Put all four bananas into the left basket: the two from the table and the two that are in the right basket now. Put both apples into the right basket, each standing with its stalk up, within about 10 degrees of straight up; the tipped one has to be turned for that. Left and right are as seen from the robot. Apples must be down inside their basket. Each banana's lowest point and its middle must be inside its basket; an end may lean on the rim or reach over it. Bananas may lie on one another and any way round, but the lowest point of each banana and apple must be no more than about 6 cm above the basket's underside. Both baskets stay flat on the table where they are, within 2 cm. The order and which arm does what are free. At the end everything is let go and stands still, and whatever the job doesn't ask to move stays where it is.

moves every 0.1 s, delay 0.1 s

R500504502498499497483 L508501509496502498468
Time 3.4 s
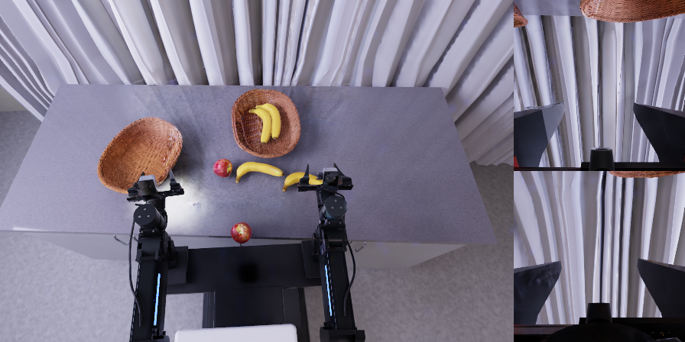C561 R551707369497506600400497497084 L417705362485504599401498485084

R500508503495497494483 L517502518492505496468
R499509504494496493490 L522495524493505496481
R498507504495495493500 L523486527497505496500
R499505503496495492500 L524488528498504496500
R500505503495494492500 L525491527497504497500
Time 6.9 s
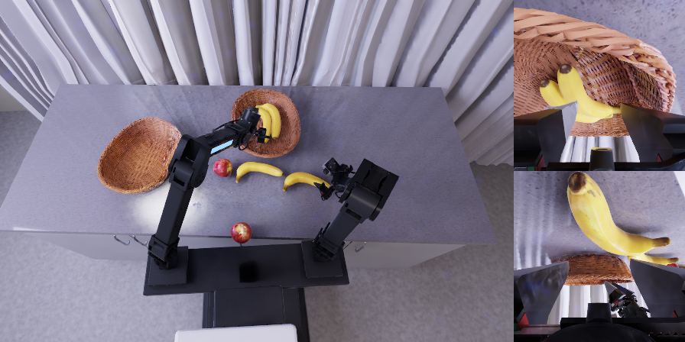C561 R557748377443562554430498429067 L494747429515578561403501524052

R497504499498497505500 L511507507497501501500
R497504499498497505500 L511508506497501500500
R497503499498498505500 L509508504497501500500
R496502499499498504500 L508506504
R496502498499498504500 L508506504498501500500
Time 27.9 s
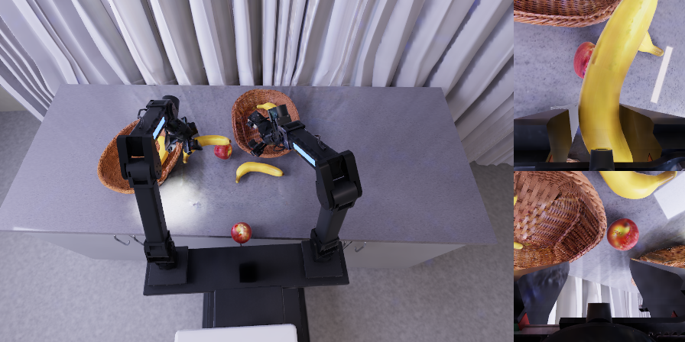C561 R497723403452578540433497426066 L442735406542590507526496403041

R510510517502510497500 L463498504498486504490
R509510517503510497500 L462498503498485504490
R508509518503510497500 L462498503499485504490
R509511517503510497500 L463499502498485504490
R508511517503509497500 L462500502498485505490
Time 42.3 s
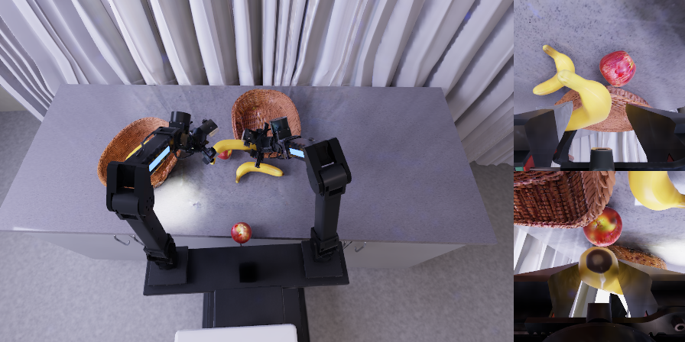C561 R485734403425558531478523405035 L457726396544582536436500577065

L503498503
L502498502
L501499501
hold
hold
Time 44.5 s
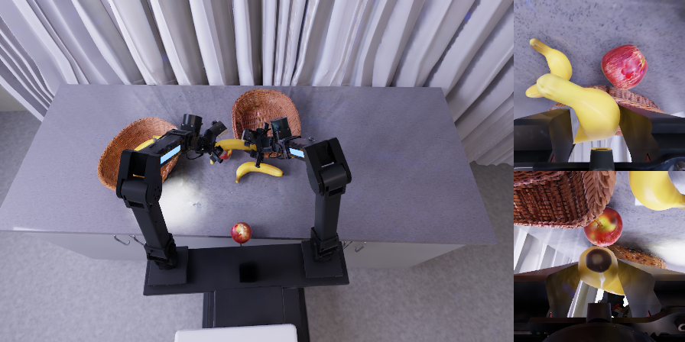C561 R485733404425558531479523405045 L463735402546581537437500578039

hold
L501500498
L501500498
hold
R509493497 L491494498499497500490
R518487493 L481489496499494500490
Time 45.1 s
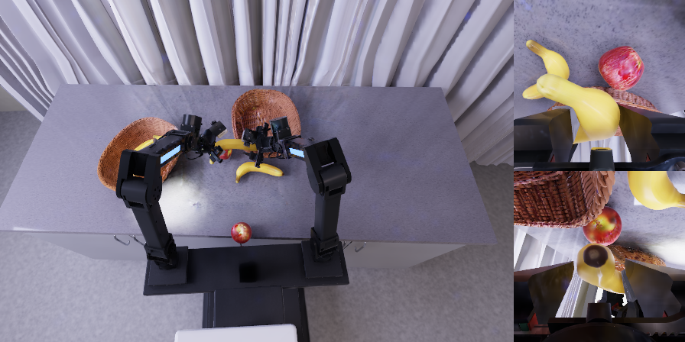C561 R486733403425558531479522405056 L463735401545581538437499577039

R523483486500498499500 L470491497498489501490
R523485480500496498500 L465497497498487501490
R514495478498493497528 L463500497498485502490
R505503478498491497528 L463500498498484502490
R500507478497490497516 L463499499498484502490
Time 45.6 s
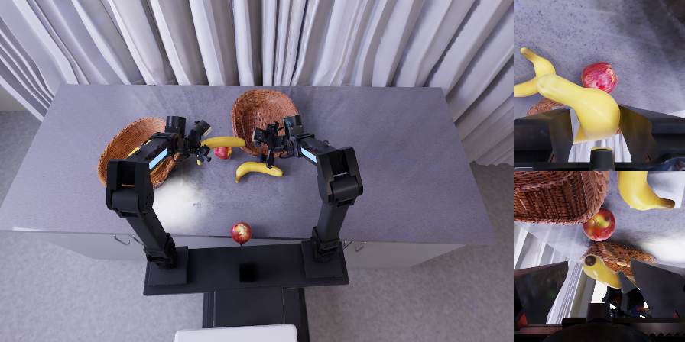C561 R495728398425560527483522404075 L448732400537582544423500564039

R499505479498489497500 L463499498498484501490
R498505480498489498500 L463499497499484501490
R496506481498489498500 L463499498499484501490
R494507480498489498500 L462499499500484501490
R493508480498489499500 L462498499500484501490
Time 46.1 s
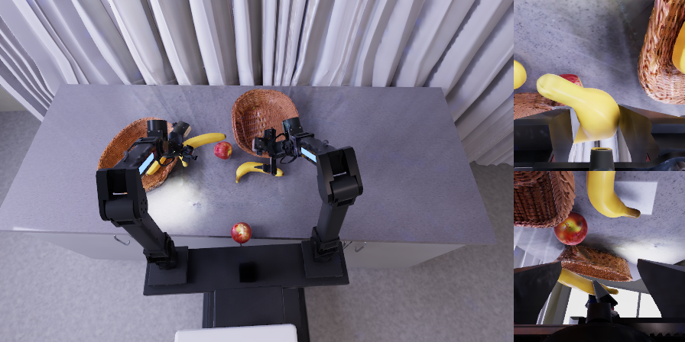C561 R495731389425565513499518402083 L431731398524583550410501543039

R493507481498489499500 L463499499500484501490
R493507481498489499500 L463500499500484501490
R493507480498488499500 L462502498500484501490
R494508480497488500500 L462502499501484501490
R494507480497489500500 L463504499501484501490
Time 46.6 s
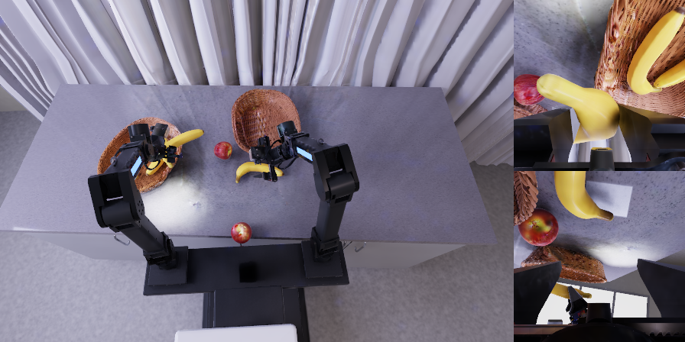C561 R492735381425567498516515402083 L413731395511583554402501518039

R494507480497489500500 L463506499501484501490
R494506480497489500500 L463510499501484501490
R494506479497489500500 L464514499501485501490
R494506479497489501500 L465516499501485501490
R494506479497489501500 L466516500502486501490
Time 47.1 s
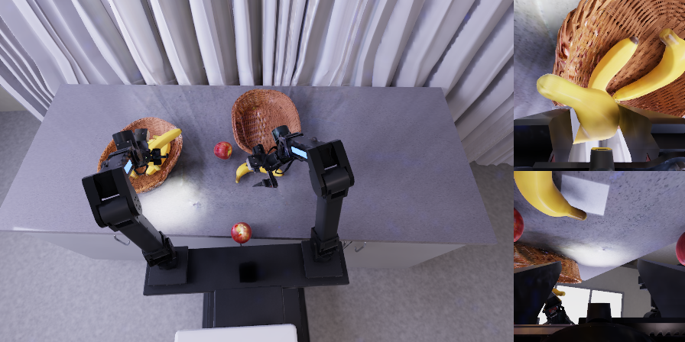C561 R490739372428567483532511406083 L397735393497583556400501494039

R495506479497489501500 L466519499502486501490
R495505478497489501500 L467520499502487501490
R496505479496490501500 L471522499502488501490
R496504481496491501500 L476522499502490502490
R497502485497493501500 L483516500502493502490
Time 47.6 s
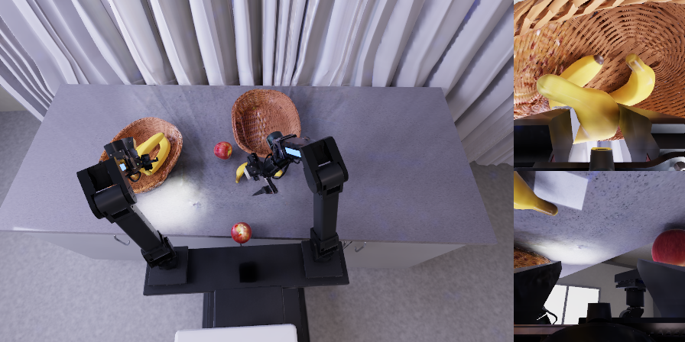C561 R488742364431566469546507412083 L383745391486582556403501474039

R497501486498494501500 L488514501501495502490
R497501486497494501500 L492514502501497501490
R498502486497494501500 L494515501
R499501488497495501500 L494512501500498501490
R499500491498497501500 L496507501
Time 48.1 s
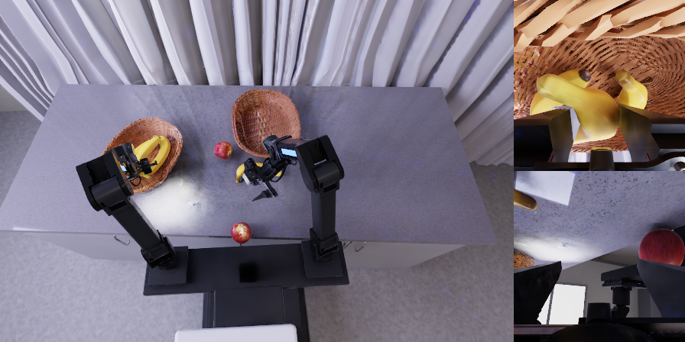C561 R487744359434565462554505416083 L379752391483581556405501469039

R499500491498497501500 L497506501
R499500489497496501500 L497507501
R499501487496495501500 L498508500
R498500487497495501500 L498508500
R498500489497496501500 L498508501
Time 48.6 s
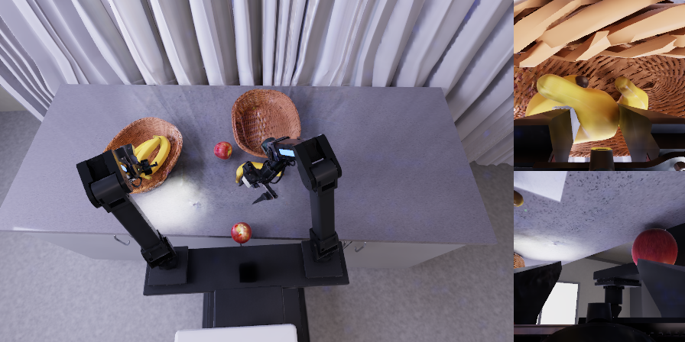C561 R487745356436564457558504419083 L379755392483581556405501469039

R499499492497497501500 L498506500
R500499494 L498504499
R500498495 L499504498
R501498495 L499504498
R500498495 L499503498
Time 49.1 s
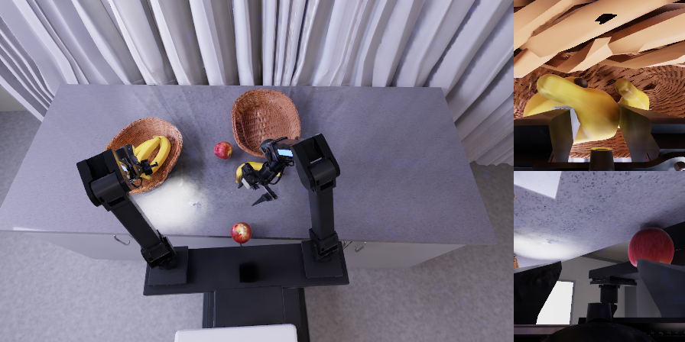C561 R487745355437563455561504421083 L378756392482580557405501468039

R500498495 L499503498
R500499497 L499503498
R501499498 L500503499
L501502499
hold
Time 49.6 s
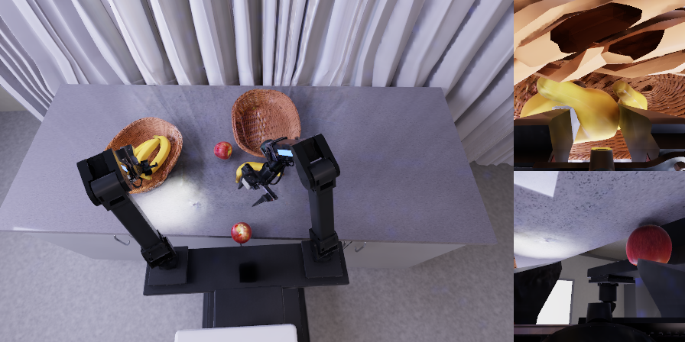C561 R487745354437562454561503421083 L378756392481581556405500467039

hold
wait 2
R500502493499495500500 L500500500500500500516
R500504486497490500500 L500500500500500500516
R501504479495485501500 L500500500500500500514
R502503475494483502500
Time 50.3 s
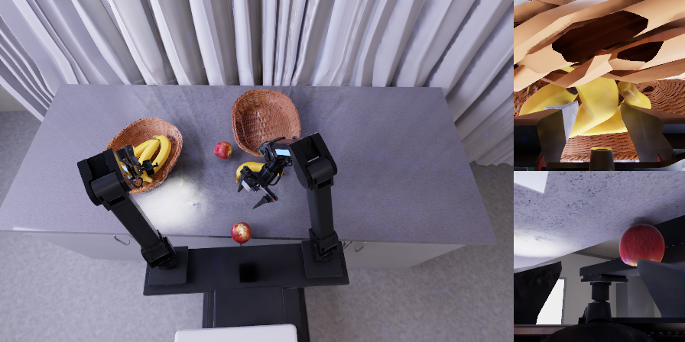C561 R487745351440560447567501426083 L378757392481581556405500468053

R502501473494482503500
R502500473493482504500
R501500473492482505500 L500491497
R500501471491482506500 L501482494
R496508471494488504500 L502475492
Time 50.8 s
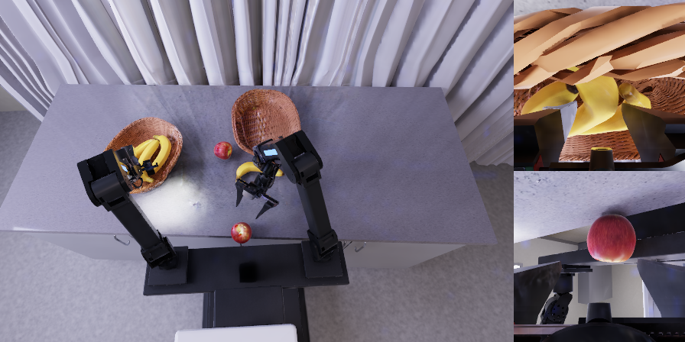C561 R488746339455550426585498448083 L379755391481581555405500468054

R493514473496494502500 L503473490
R490519477499497501500 L504474488
R489522479 L504474488
R490519483 L504474487
R492516487 L505474487
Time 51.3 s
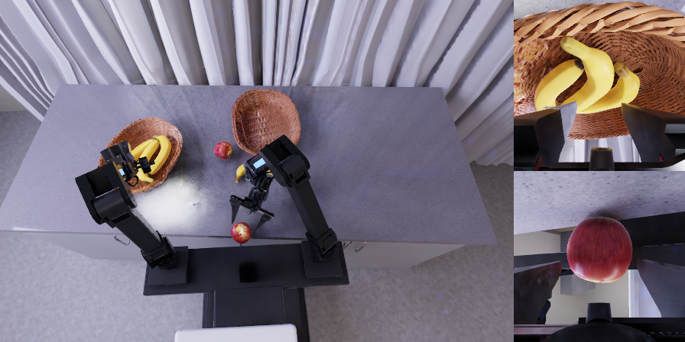C561 R484753326461545420590499456083 L380742386481581556405500468054

R495512491 L503485492
R497510492 L501495497
R498507494
R498506494 L499497500
R499504496499500499460 L499497501
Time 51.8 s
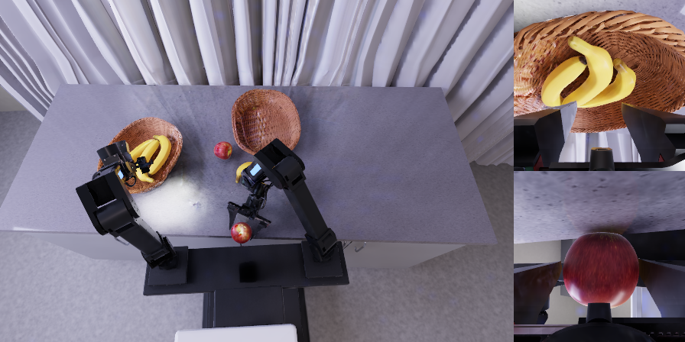C561 R482758322460545420589500455083 L381738384481581555405500468054

R500503498499500499460 L500497501
R501501499499500499460 L500498501
R502502499500500499460 L499498501
R502501499500500499460
R503491503
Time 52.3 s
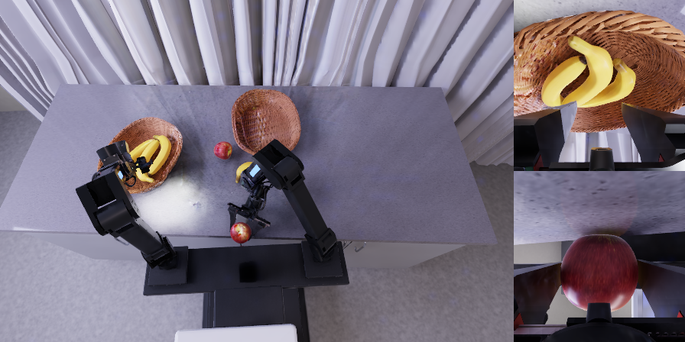C561 R481758322460544420589500455073 L381737384481581555405500468054

R505483505
R504480505
R504483504
R504485503
R504487502
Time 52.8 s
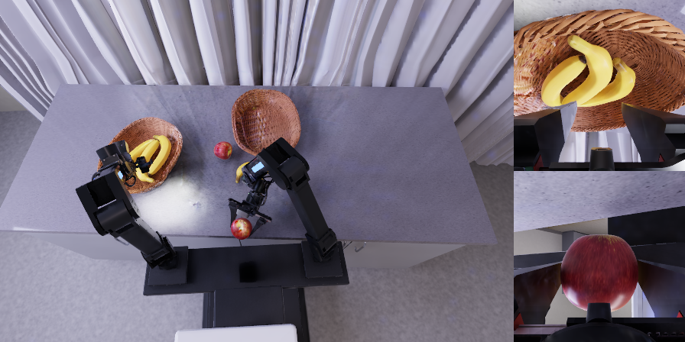C561 R482752324460544420589499455073 L381737384481581556405500468054

R503490502
R503491502
R503491502
R502491502
R502491502
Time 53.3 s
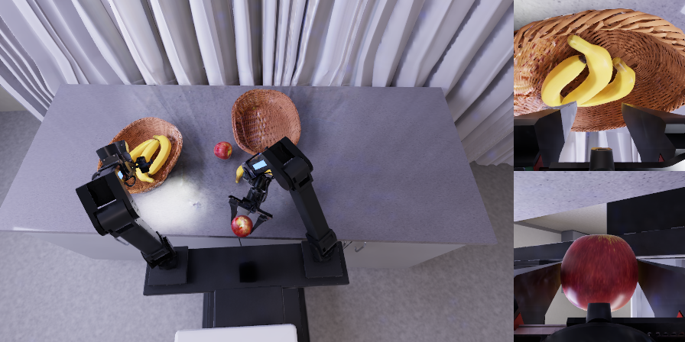C561 R483748325460544420589499455073 L381737384481581556405500468054

R502494501
R502497501
R502498500
R501498500
hold
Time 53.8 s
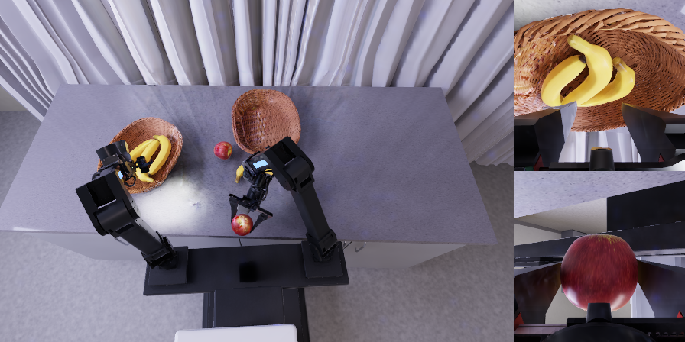C561 R483746325460544420589499455073 L381737384481581556405500468054

hold
hold
hold
hold
hold
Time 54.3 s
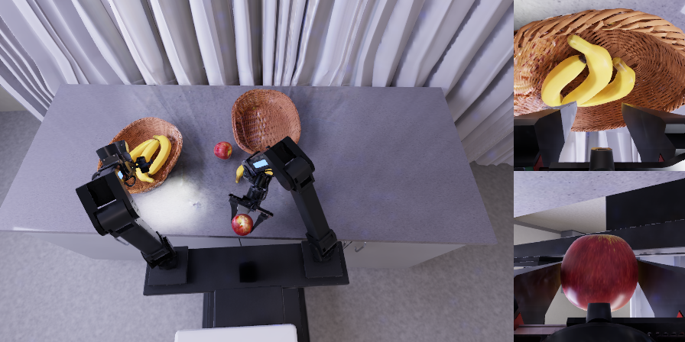C561 R484746325461544420590499455073 L381737384481581556405500468054

R501498510502503498490 L509500501500503501511
R502497521504505496490 L517499502500507501511
R502501531505509493490 L523501502499509501506
R502506533506511492490 L525503500499510501500
R501508535506512492490 L526504499498510501500
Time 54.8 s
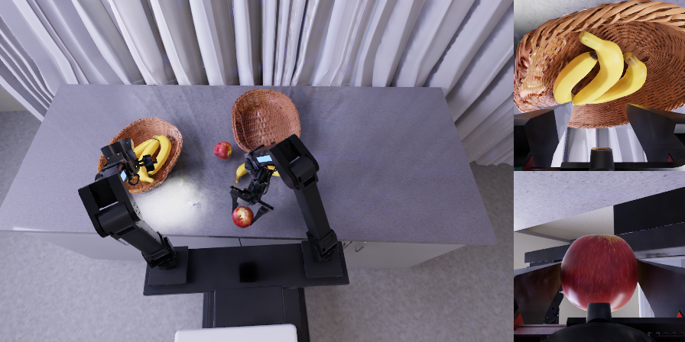C561 R484745334457551425586497448073 L387736386484580558403499476065

R500507537507513492490 L526503499498511501500
R500506537506513492490 L526504499498511501500
R500504538506514493490 L527505498498511501500
R500502538505514494490 L527505498498511501500
R500500539505514494490 L527504498499511501500
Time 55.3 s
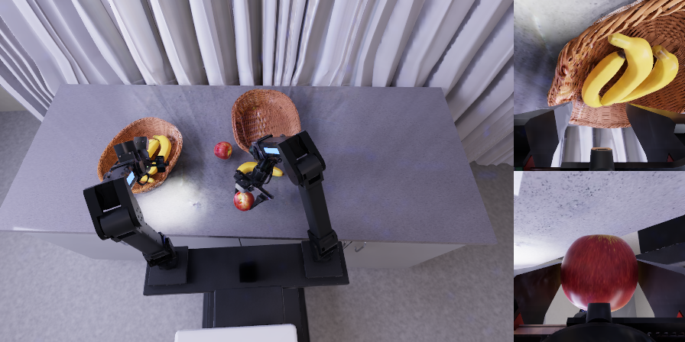C561 R484748351450564441573494432073 L399736387493580560400496493065

R500498539505515495490 L526505498499511501500
R500496538505515496490 L526505498499511501500
R500494538504515497490 L526505499499511502500
R500492538504515497490 L526505499499512502500
R500490538504515497490 L526505499499512501500
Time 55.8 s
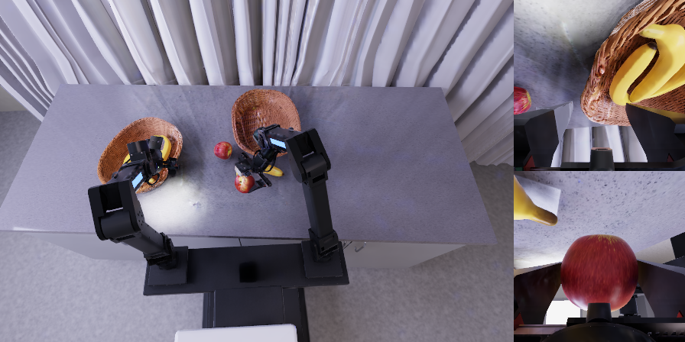C561 R484746369444571458555494417073 L411737388502580560401493511065

R500489538504515498490 L526505498499511501500
R501488538504516499490 L526507497499511501500
R501488538504516500490 L525507497499512502500
R501486539504516500490 L525507498500512502500
R501486539504516501490 L526508498500512501500
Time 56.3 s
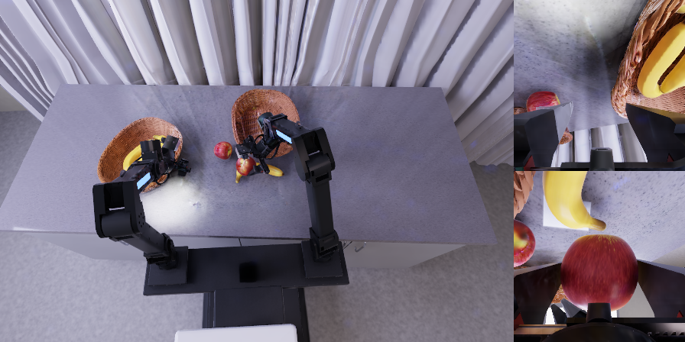C561 R485741385439575476533497406073 L422737389511580559405490530065

R502486539503516502490 L526508498499511501500
R502486540503516502490 L525508498499511501500
R502488541504517503490 L525508499499512501500
R502491540504517503490 L525507500500512501500
R502492541503517504490 L526506500501511501500
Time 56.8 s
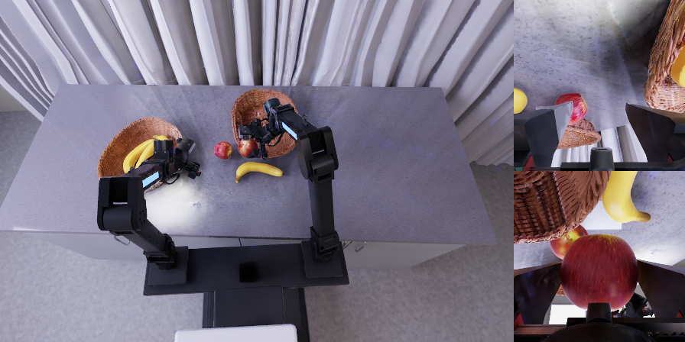C561 R487735402434575495508500400073 L434740390520580556412489547065

R502492543504517505490 L525506501501511502500
R503496543504517506490 L525506501500511502500
R503498544504516506490 L525507501500511501500
R504500544505517507490 L525507500500511501500
R503501544505517508490 L525507499501512501500
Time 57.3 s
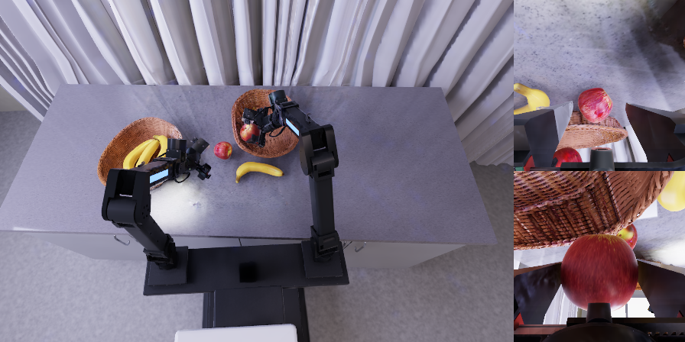C561 R488733419431571515482502402073 L446742391527580554423485562065

R503504544506516509490 L525507499501512501500
R504507543505516510490 L525508500500511501500
R504508542506516511490 L525508500500511501500
R505510540506516511490 L525508499500511501500
R505515538506515512490 L525508498500511501500
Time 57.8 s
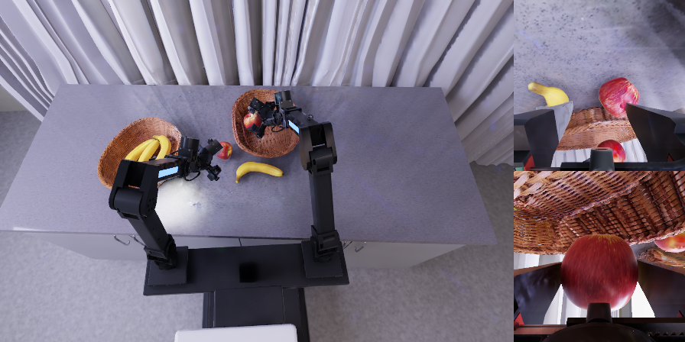C561 R491738437429561535457502410073 L457745393535580549435483574065

R505517536506514512490 L525508499501511501500
R503522530506511511490 L524509499501511500500
R500521524506508509490 L522509499500510500500
R499513516505505506490 L515507498500507500500
R498510512505503503490 L514506498500507501500
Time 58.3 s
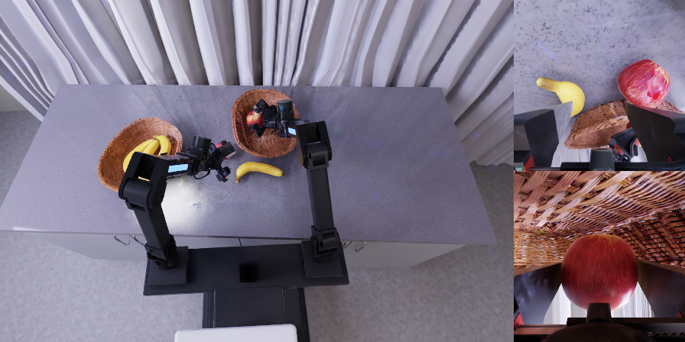C561 R492750448428550549442496419073 L468747394542579545448480583065

R497509511505502502490 L515507498500507501500
R496511510504502502490 L515507497499506500500
R496507508504501502490 L510507497498504500500
R496501508505501501490 L509506498499504500500
R497500507505501501490 L509507497499504500500
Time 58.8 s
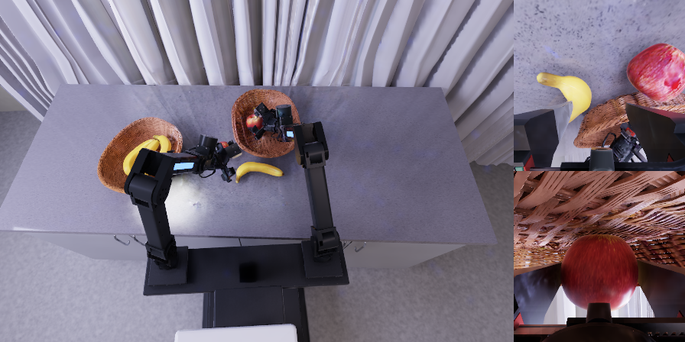C561 R492756450428548551440496420073 L473749395545578543455478587065

R497502506504501501490 L509507496499505500500
R497503505503501501490 L508506497499504500500
R498504505 L509506497499504500500
R498506504 L509506497499504500500
R498506503 L506505497499503500500
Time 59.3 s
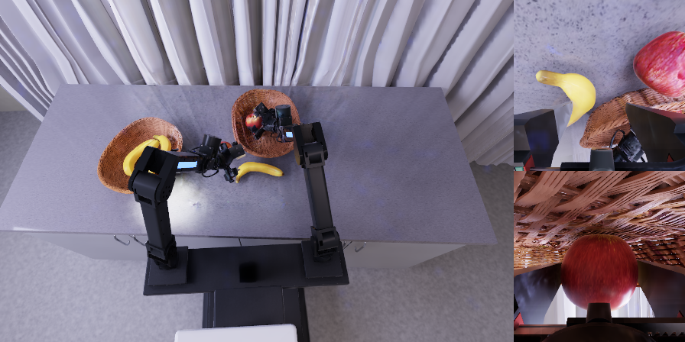C561 R491756451428546552440497420073 L477750395547578540461478589065

R499505502 L503504497
R499505502 L501504497
R499505502 L501504496
R499505502 L501504496
R499506502 L501505496
R500505501 L501504497
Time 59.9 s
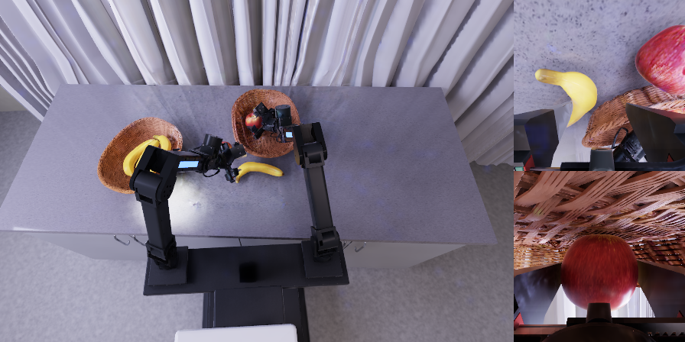C561 R491756451428545553440498420073 L478750395548578540462477590065

R500505500 L500502498
R500504499 L500501498
R501504499 L500501498
R501504499
R501504499
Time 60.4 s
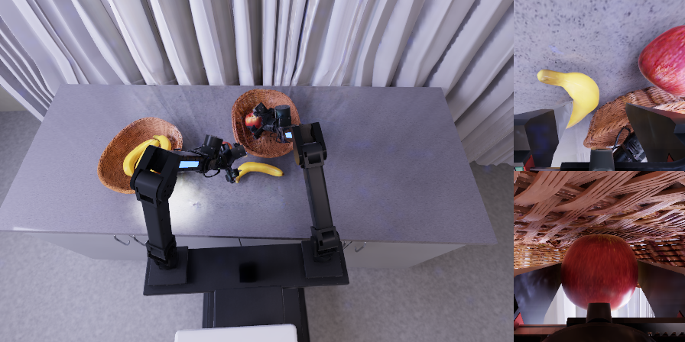C561 R490756452428544553440499420073 L478751394548578539463478590065

R501503499
R501503499
R501503499
R501503499
R501503499
R501502499
R500502499
R501503499
R501502499
R501502499
R500502500
R500502500
R501502499
R501502499
R501502500500500500514 L510507501501504500500
R501502500500500500512 L521513502501509500500
R500501500500500500510 L528516503502512500500
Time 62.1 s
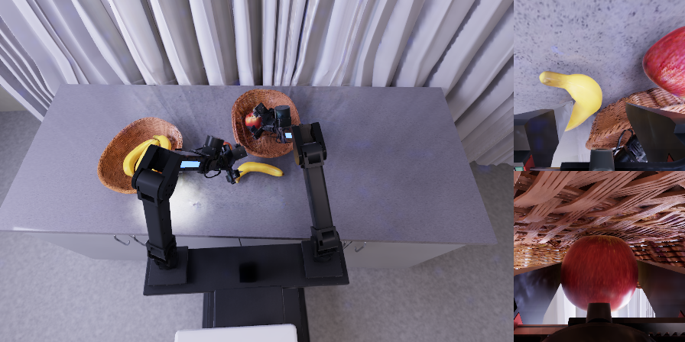C561 R491759451429547553439498421078 L480753394549579537465479591065

R496484505505497502500 L529514504503512500500
R501474500505498502500 L522513504503509500500
R507464495504499502500 L515512504502506500500
R515463491502503501500 L508510506502503500500
R522469486500507499500 L506508506
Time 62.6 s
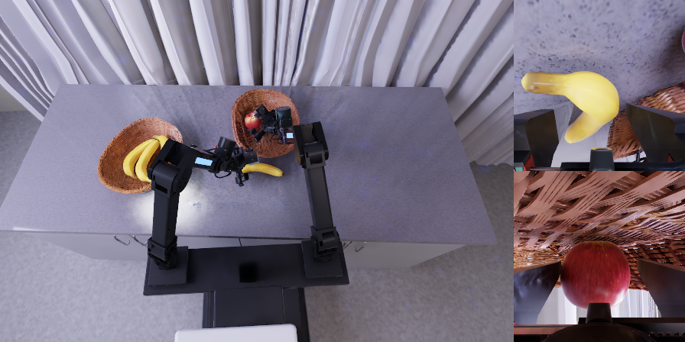C561 R493755448430548553439497421083 L490761395553579531478477595065

R526477483499510498500 L504504504501501500460
R527479483499511499500 L502501503501501500460
R526479483499511499500 L501501502501501500460
R526477483500511499500 L500501502501500500460
R526477484500511499500 L500501502501500500460
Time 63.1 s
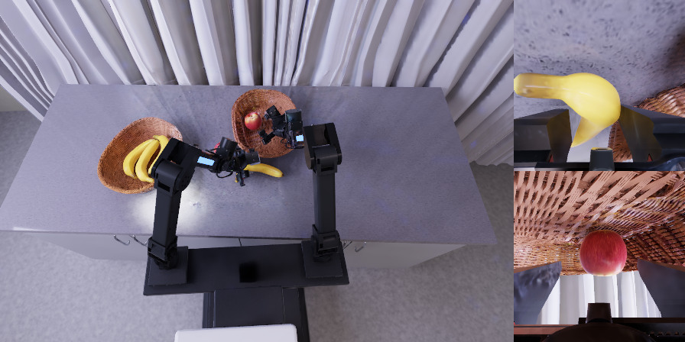C561 R506748438442555560427496432083 L491762396553579531479477595041

R527478484500512500500 L500501502500500500460
R527478483500512500500 L498489499
R527478483501512500500 L496476496
R526478482501511500500 L494464494
R526479482501511500500 L493462493
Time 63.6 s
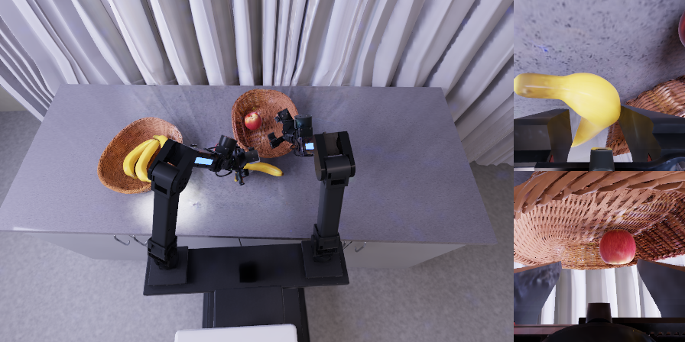C561 R519741427455559567416496447083 L490756395553579531479477595041

R527479482501511500500 L495478494
R527479482501511500500 L498493496
R527479482501512500500 L499500497
R526480482501512500500
R527480481501511500500
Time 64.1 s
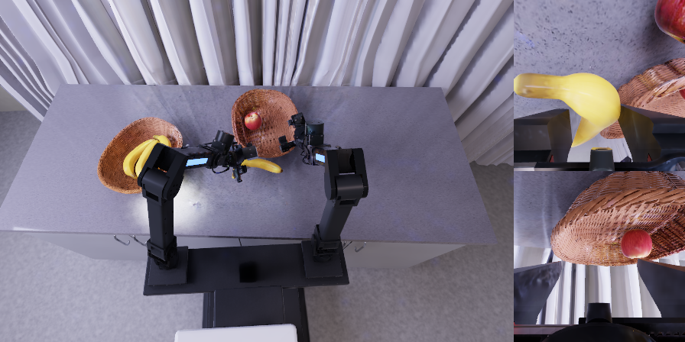C561 R532734417469561573407497463083 L489749394553579531478477595040

R527480481501511501500
R527480481502512501500
R527481481502512500500
R528481481502511500500
R527481481503511500500
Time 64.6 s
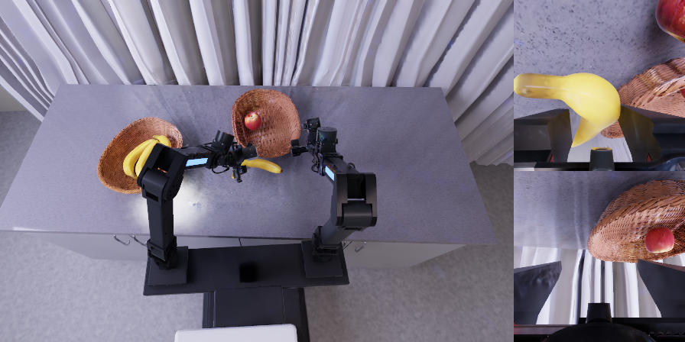C561 R546727407484562576402498480083 L489749393553579531479477595040

R527481480503511500500
R527480480503512500500
R526480479503512500500
R525481478503512500500
R516487488503507501500
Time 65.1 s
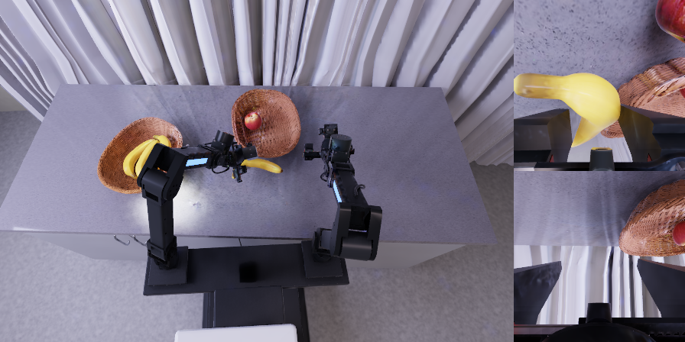C561 R559721396499562579400499499083 L489749393553579531479477595040

R514487489503506501500
R514486487504506500500
R514484487504507500500
R509489494503504500500
R508489495503504500500
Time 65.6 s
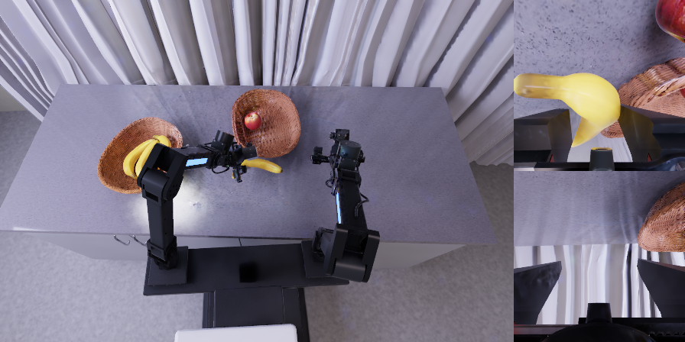C561 R566718389507561579400499509083 L489749393553579531479477595040

R508488495504504500500
R508488495504504500500
R507489496504503500500
R506490496504503500500
R506489497504503499500
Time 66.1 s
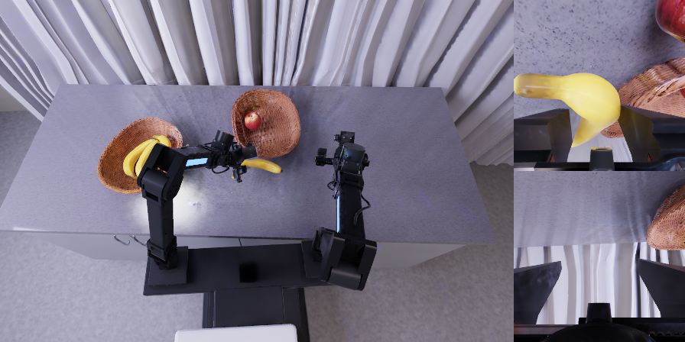C561 R569716386511561579401499515083 L489749393553579531479477595040

R506489497504503499500
R506489497504503499500
R504490499503502500500
R502491501503501500500
R501491502504500500500
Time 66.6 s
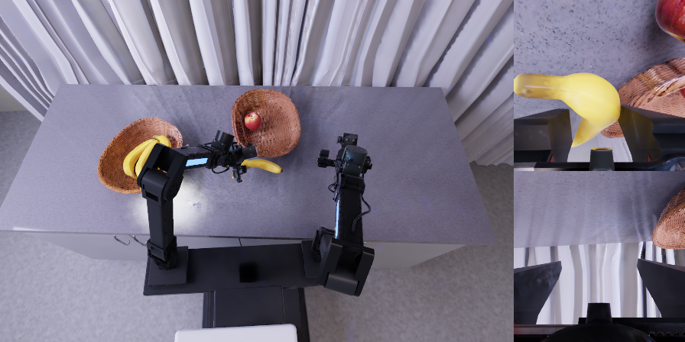C561 R571716383514561578402500518083 L489749393553579531479477595040

R501489503505500500500
R501489504504500500500
R501490504504500500500
R501491503504500499500
R501493502
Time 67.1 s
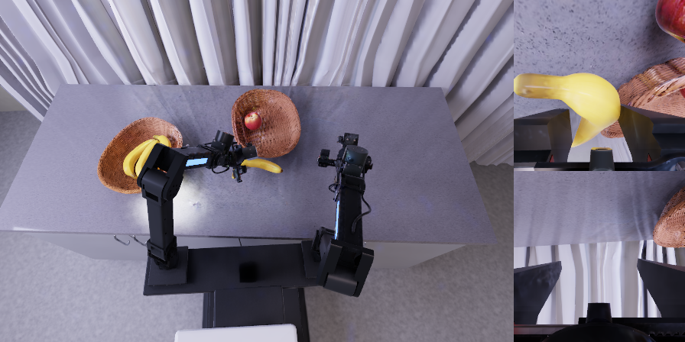C561 R571714384514560579402499518083 L489749393553579531479477595040

R500497502
hold
hold
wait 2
R492503503499497500500 L491493501501498500490
R484505507497494499500 L482485502501495500490
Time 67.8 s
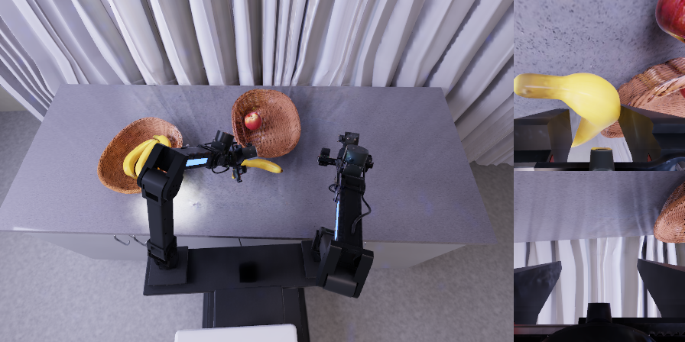C561 R571713384514558580402499518083 L489748393553579531479477595040

R478507508497492498500 L473483504500492500490
R478507508497491497500 L468486505500490500490
R478507508497491496500 L466490504499488501490
R477507508497491496500 L465490504499488501490
R476505509498490496500 L465491504500487500490
